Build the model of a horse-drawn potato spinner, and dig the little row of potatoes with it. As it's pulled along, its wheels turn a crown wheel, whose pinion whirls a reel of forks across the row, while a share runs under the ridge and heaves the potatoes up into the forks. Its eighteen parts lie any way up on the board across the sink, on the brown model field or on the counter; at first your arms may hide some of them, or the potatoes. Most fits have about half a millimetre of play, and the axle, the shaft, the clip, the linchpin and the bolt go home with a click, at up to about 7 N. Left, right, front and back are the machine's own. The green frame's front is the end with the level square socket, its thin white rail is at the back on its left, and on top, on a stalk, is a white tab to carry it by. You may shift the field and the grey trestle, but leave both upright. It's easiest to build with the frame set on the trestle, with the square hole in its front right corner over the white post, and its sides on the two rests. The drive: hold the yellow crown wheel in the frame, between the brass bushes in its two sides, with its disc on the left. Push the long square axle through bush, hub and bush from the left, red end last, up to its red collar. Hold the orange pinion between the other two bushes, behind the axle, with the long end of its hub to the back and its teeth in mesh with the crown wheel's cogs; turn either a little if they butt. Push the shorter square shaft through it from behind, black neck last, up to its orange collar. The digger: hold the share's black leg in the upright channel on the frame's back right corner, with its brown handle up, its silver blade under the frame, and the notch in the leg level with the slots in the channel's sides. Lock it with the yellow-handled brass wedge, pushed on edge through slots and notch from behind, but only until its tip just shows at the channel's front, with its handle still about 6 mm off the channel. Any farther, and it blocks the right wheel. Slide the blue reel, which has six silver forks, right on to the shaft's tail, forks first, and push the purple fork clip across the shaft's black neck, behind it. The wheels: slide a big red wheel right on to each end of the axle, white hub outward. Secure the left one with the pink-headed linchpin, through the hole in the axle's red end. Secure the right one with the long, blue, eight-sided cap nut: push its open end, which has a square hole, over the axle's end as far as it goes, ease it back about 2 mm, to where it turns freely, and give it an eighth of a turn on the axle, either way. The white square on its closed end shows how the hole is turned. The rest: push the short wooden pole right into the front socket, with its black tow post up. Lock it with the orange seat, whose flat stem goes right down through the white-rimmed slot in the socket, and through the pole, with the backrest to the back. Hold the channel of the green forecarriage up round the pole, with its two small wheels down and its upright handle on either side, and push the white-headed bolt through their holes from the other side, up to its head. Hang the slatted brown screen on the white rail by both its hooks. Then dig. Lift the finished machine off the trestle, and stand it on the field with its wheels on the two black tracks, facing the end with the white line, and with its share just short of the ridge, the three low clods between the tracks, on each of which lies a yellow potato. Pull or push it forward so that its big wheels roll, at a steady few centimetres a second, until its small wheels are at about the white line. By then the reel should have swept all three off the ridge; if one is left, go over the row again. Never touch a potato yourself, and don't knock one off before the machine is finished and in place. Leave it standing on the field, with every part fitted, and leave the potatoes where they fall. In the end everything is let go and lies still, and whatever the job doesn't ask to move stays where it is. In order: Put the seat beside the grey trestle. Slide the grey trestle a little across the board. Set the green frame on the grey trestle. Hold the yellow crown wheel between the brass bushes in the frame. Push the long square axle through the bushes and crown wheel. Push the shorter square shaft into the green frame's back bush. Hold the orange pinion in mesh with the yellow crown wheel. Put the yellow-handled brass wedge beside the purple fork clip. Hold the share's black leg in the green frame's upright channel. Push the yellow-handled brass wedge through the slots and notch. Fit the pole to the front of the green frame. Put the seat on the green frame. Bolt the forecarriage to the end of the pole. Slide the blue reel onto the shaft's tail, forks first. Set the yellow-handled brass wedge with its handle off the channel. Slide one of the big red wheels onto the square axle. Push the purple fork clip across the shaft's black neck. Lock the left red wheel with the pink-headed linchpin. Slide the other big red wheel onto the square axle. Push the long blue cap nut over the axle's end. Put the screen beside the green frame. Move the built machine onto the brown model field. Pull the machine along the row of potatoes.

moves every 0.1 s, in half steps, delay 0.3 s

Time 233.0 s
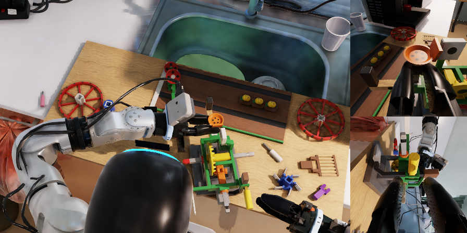C562 R543689303411500545498400498027e570661254 L524682341596524511512499401013e436664319

L502512500
L502514500
L502516500
L502516498
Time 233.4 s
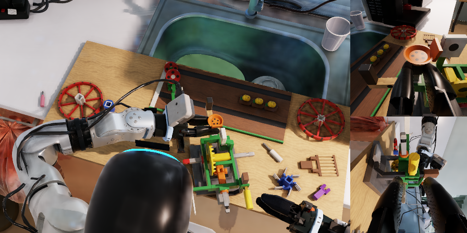C562 R543689303411500545498400498027e570661254 L524683341596525511512498401013e436665319

L502510498
L503508493500502500490
L505508491498504500490
L505508491
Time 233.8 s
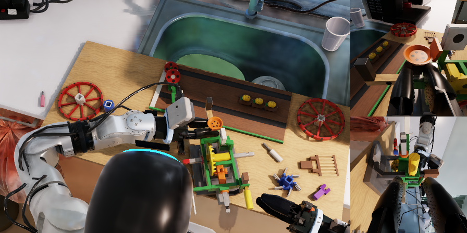C562 R543689303411500545498400498027e570661254 L524686341596525512512498401013e437666319

L503504493
L503504493
L503504491
L503502493
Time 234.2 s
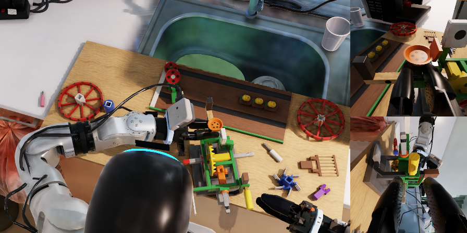C562 R543689303411500545498400498027e570661254 L524687341596525511512498401013e437667319

L503502493
L503502493
L503502493
L501502494
L501502496
L501500496
L501502496
L501502496
hold
R503500504489502498500 L500500498
R505500507481504493500 L500500500
R510498513459510486500 L500500500500500500516
R515496518444514483500 L500500500500500500516
R518490525434520482500 L490496502500498500511
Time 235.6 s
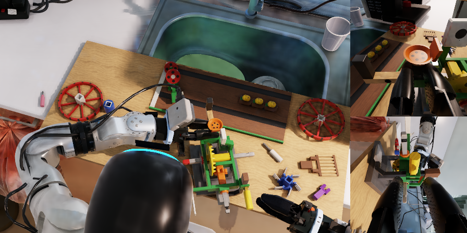C562 R543690303411503546497400501027e571660255 L524687341596525511512498401012e437667319

R519490531432524483500 L476494504
R527492552435536486522 L450484504508502501500
R538500569438548490522 L428478508514504502500
R545510578438560494511 L405460526537514502500
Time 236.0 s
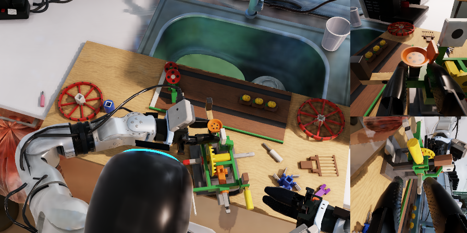C562 R547690306417532546484408535027e572651258 L524687340596525510511497401025e436666318

R551518577436566494500 L393446540555522501500
R542522558439568498500 L385444551570530505500
R533524541441568501500 L383446556574532508500
R527524526445568501500 L414458559576526520526
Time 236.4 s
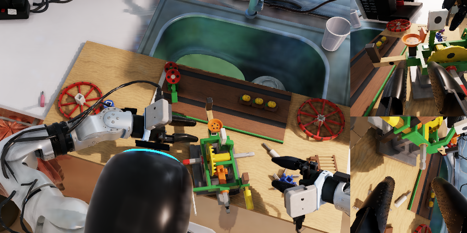C562 R552689319435557549489428568049e572641263 L510684340596526503501508400026e428662314

R522522523448568502500 L443466560578516528526
R520520521449566500500 L479482558576506540514
R519520519449566500500 L501492557572502545500
R519520517449566500500 L515498556571498549500
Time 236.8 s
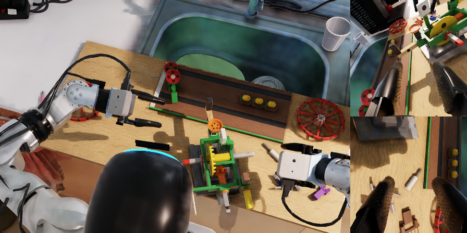C562 R558694325455575548520456588049e571639264 L494678346593535494477546414044e425657312

R525520514447568499500 L515504556571496549500
R526520512449566498500 L513506557569496551500
R530518507451564496500 L513506555569496551500
R528514499469542495500 L508518547562498557500
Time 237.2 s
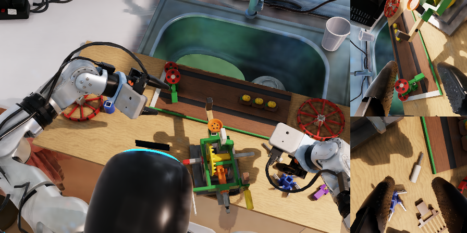C562 R559697329470588537554483583049e572643269 L495677354579560509455568442052e428652315

R522506496485522494500 L503530540557498562500
R514500498497506496500 L496544535551496567500
R507494505 L493548532550496569500
R503492508 L489550530550494571500
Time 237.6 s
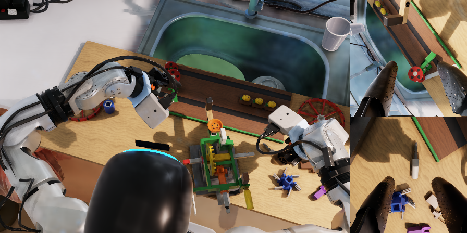C562 R561700330480596521576502565049e572649280 L499682360556577532429564471052e434648319

R504492510 L489548530550494571500
R501494508 L489542532547496567500
R501494506 L489538534547496563500
R499496504 L483516535532494537500
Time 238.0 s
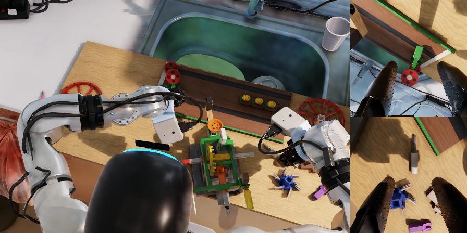C562 R562700330481596520577502563049e572649280 L500694361520583552406531487052e445648324

R499496504 L486502529519494515500
R500500500 L500500500500500500500
R500500500 L500500500500500500500
L495498497
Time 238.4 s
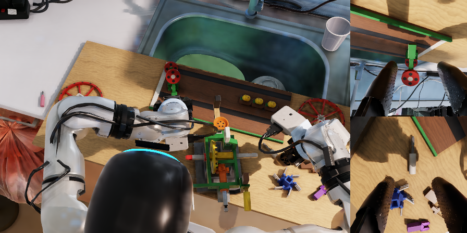C562 R562700330481596521577501563049e572649280 L499699362497575567401505491052e456649327

hold
L500494510
L500492510
L500492510
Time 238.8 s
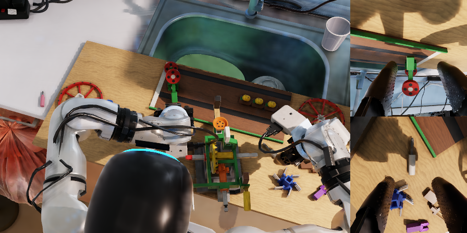C562 R562700331481596522577501564049e572649280 L499701360496576564400502492052e457650327

R500506500498500500484 L498494512
R498512502498500498484 L496496515504502497500
R497524505498500498491 L493500521506504499500
R495534507 L490504528508506501500
R497538507497500496500 L494508535510504500494
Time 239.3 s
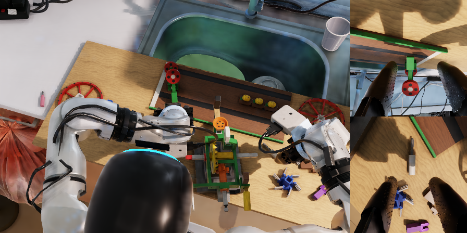C562 R562700331481596521577501564038e571649280 L499701361497576565400502492052e457650327

R497538507 L494510537510502500494
R497536507 L500510538510500500500
R499534506 L504510536511498502500
R501522504 L502506526508498501500
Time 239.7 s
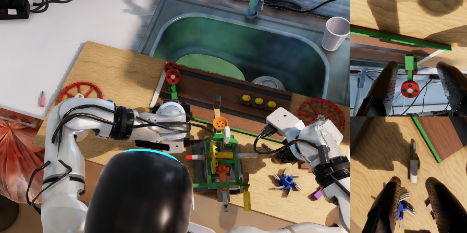C562 R561705332481596520577502564033e571652282 L498703365499574567400503495049e456651327

R502512500498500498467 L500504524508496501486
R502506498498500498467 L502504524506496501486
R500504498498498500482 L502504524506494501492
R498504498500498500491 L499502520506496499500
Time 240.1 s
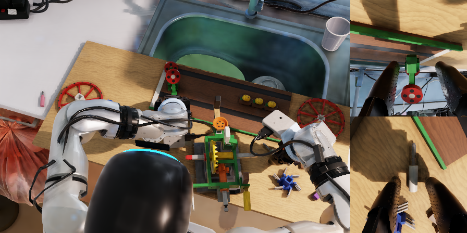C562 R560710333482596520577501564025e570655284 L499705370498571570400502495044e459653327

R498504500500498500491 L499502518504496499500
R498504498500500500491 L503502518506496501500
R500504498 L503502520506494501500
L501502518504494501500
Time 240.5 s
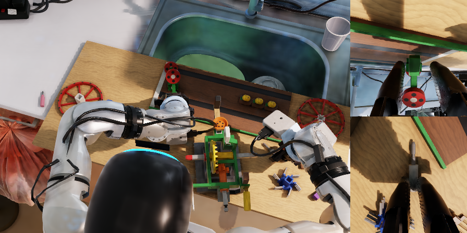C562 R560710333482596520577501564010e570655284 L500706373496570572400502492033e461654327

L496500515504496499468
L495500509502498500468
L497500505502500500483
L497498505502498500488
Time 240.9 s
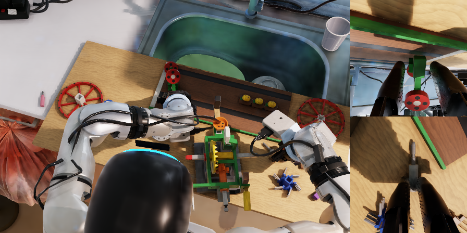C562 R560710333482596520577501564010e570655284 L501706375494568573401502490025e463656326

L497498505502498500487
L497498505502500500487
L496498503
hold
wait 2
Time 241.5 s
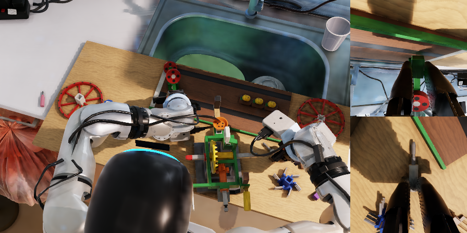C562 R560710333482596520577501564010e570655284 L500706375494568573401503490014e463656326

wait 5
L498490502
L494482503
L491464506
L489450506
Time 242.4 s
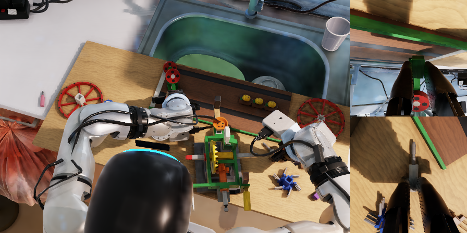C562 R560710333482596520577501564010e570655284 L500706375494567574401503490014e463655327

L492442501490496489490
L497444496485494480490
L508448489472488462490
L516450483463484447490
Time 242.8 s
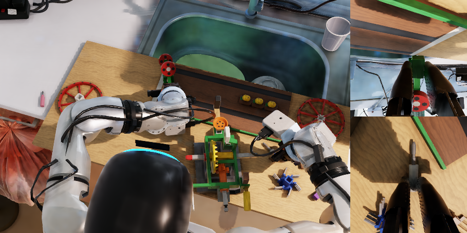C562 R560710333482596520577501564010e570655284 L497700377494567574401503489014e460651327

L523450482455480434490
L527448481454476430490
L531450481454476429490
L529454481454476427490
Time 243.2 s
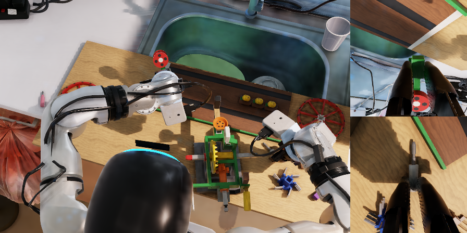C562 R560710333482596520577501564010e570655284 L496692376500577564404518479014e455646326

R500490498 L527466481452478427490
R500480498 L529470481454478427490
R496456501498496500491 L532472483455478426490
R495436507500492500491 L530470483455476426490
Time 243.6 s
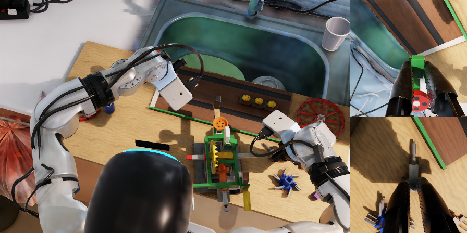C562 R560710333482596520577501564010e570655284 L499685374523587544422544455014e450645326

R483438517500474500491 L530468485455476424490
R474452525500460498491 L530466485455476424490
R460466539500440498491 L528470485455476424490
R451478547500428498491 L526474486457474426490
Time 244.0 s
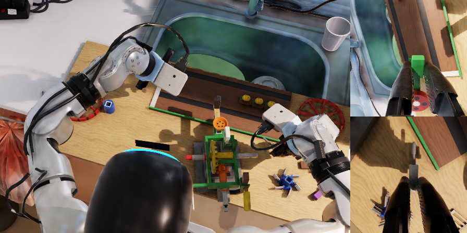C562 R559702334481596519574501567010e570652285 L502683371556579525457553427014e445651325

R450482551500420498491 L528482485457476426490
R454480552501420496491 L530486485459476424490
R459480549501424496491 L529488489459476424490
R463480547501430496491e436482565 L528486487461478423490
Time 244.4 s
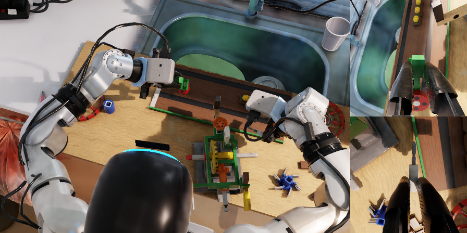C562 R550697342474596511544502590010e566649293 L504684369580557518493540409014e440659322

R482484527502456498491e456480540 L535484490471484432490
R500490510500482498491 L538486494480490442490
R506496499 L540490497493500457490
R500492502 L540494497501508467490
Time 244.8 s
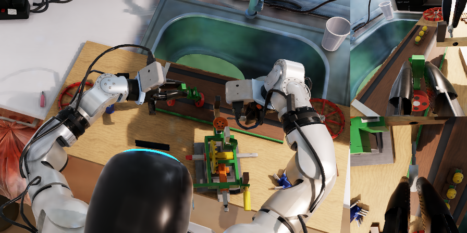C562 R542694351473596500500500600010e557649304 L508688367594528522519511402014e439671318

R496488503 L536496498504514475490
R496488503 L532496499507516479490
R498492502 L518490501506510485490
R498496500e500488500 L506488501505504491490
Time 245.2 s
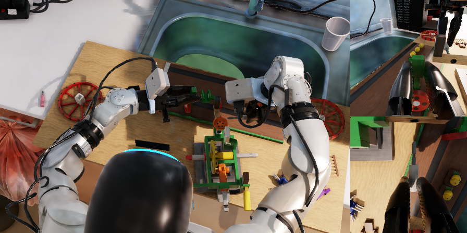C562 R543695351474597498496501600010e555648306 L514689366597509521521499402014e445678317

Re500488500 L502484498505502493490
L506482497505502493490
L506480497503502493490
L508482497503502493490
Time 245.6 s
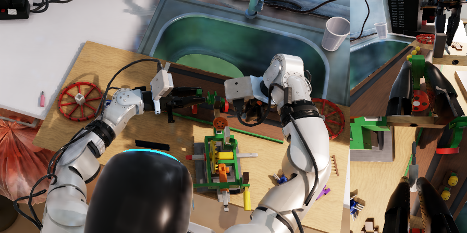C562 R542693351474596498495501600010e554647306 L518691366599503515515499401014e452679318

L508484497503502493490
L504488499
L502492500
hold
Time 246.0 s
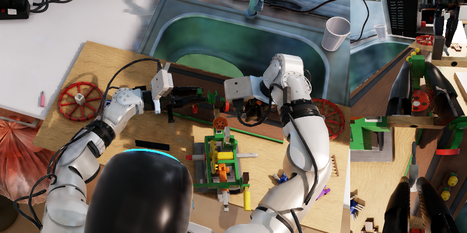C562 R542693351474596498495501600010e554646306 L518690365599501515515500401014e452679318

hold
hold
hold
L502502500500504498490
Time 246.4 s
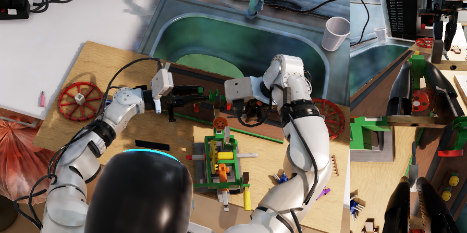C562 R542694351474596497495501600010e554646306 L518689365599500514514500401014e452679318

L502502498499506494490
L498506500499506494490
L496508503499506494490
L496506503
L494508503
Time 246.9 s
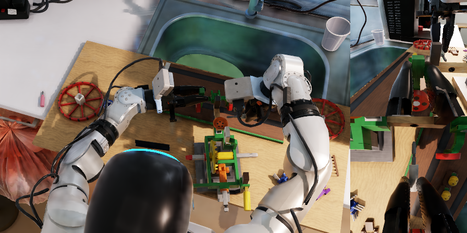C562 R542693351474596498495501600010e554646306 L519688365599497511511500401014e455678318

L494506501
L496506501
L498506498
L498506500
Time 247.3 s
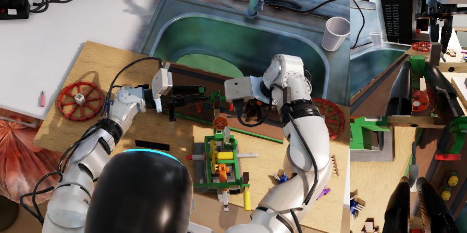C562 R542693351474596498495501600010e554646306 L519688365599494509509499400014e458678319

L500504498
L500504500
hold
hold
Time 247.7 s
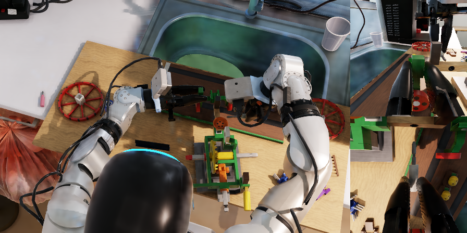C562 R542693351474596498495501600010e554646306 L519689365599495509509499400014e458678319

hold
L504504497498502500490
L503508493496504501490
L503508493496504503490
L503506493496504503490
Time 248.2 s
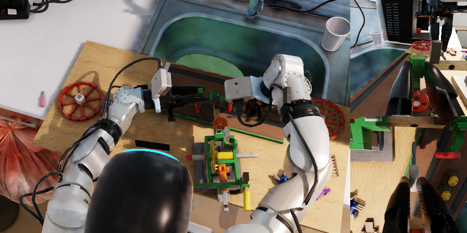C562 R542693351474596498495501600010e554646306 L519689365599495509509499400014e458678319

L503504493
L501500496
hold
hold
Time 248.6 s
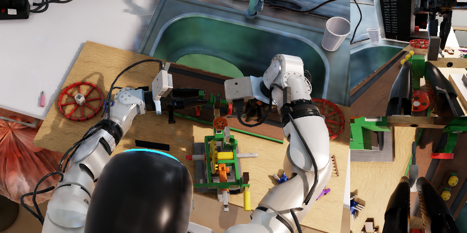C562 R542693351474596498495501600010e554646306 L519691364600496507507497400014e459678319

hold
hold
hold
hold
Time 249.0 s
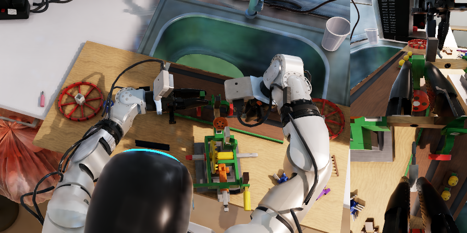C562 R542693351474596498495501600010e554646306 L520690363600496506506496400014e458678319

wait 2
L500502498
L501500496
L501500494
L503498491500502498490
L502498489
L502498488
L502496486
